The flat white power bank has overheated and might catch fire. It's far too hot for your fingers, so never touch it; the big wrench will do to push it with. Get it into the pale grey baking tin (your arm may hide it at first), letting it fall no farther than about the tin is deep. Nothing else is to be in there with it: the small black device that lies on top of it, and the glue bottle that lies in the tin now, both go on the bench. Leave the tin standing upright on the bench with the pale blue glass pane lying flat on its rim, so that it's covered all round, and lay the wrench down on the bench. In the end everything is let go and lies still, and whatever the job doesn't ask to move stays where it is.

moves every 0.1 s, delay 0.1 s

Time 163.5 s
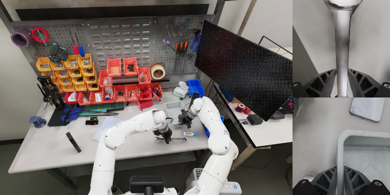C545 R564744421466593514479478595008e586661332 L546753392540592502503496600017e457660344

R498496502 L502496501
R498496502 L502496501
R499497502 L501497500
hold
hold
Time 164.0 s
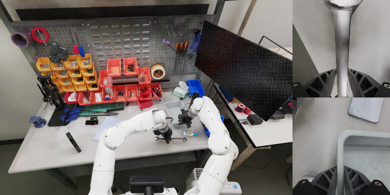C545 R564743421465593514479478595008e587661332 L547752393540592502503496600017e457660344

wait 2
R500500494 L493500501
R501500487 L486499501501500500490
R505500474499499499493 L468498503504500501490
R507500465 L454498504506500501490
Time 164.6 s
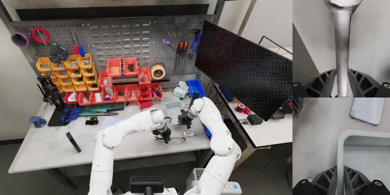C545 R563743418465593514479478595008e589659329 L543751393540591503503495600017e452658344

R506499460 L439498504507500502490
R506498459501499501493 L431498503508501502490
R505498459 L428497506509501503490
R504499459500499501493 L428497510509500503490
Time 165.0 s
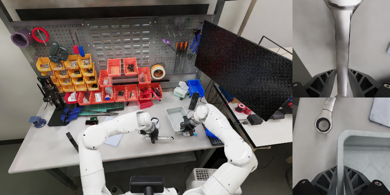C545 R565743403466593514477478595008e599655316 L519750395539591513504484599017e434652339

R501499459500495500493 L435497524510501502490
R500499460500492500493 L440498537510501502490
R497498456500483501493 L454499553510500503490
R494499452500475501493 L467498564510499503490
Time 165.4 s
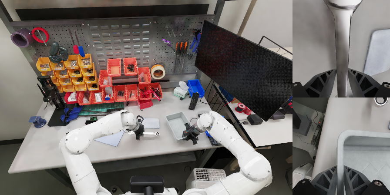C545 R566743386465593510468478592008e607655304 L495748407537590525507470595017e421650333

R489500451501471501493 L480500570509500503490
R484500450501470501493 L485501571509500503490e524527524
R482501457500470501493 L488501572509500502490e528532525
R481501465500470501493 L491499571509500501490
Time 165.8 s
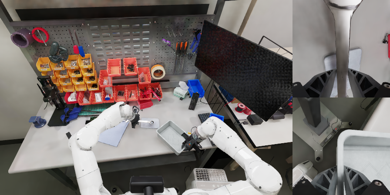C545 R561743367463593495434477571008e612658296 L487748434534587537509458590017e428658340

R480502471500470500493 L492503560507499502490
R479503471500469500493e490487513 L493508548506499502490
R477504471499468500493e488487516 L496513527503500501490
R476504471499469499493 L497516513
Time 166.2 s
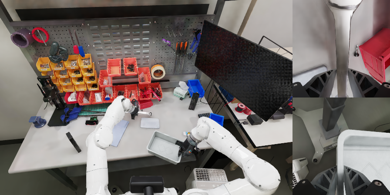C545 R552743355467592480410475536008e610656299 L485750455533584544510451587017e440671347

R478507474500470499493 L498510505
R480509476500470500493 L499504502
R485514482499479500493
R488518486499488499493
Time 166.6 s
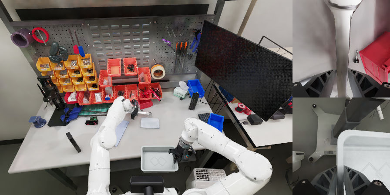C545 R544745346477593470403475497008e606655306 L484753458532584544509451586017e443676349

R493535492499494500493
R495549496
R498554496
R498551497497500500493e503536516
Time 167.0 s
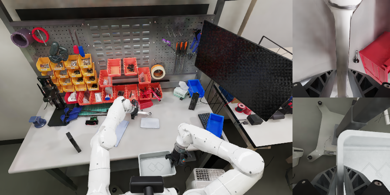C545 R541759346481593469404476488008e606662312 L484753458532584544510451586017e443676349

R499536497e502528511
R499524495
R499512497
R500505498
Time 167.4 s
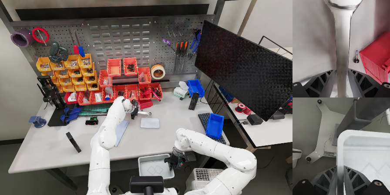C545 R541771345481593467404476488008e607671316 L484753458532584544510451586017e443677349

hold
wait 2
L500505499
L500511499
L499512490
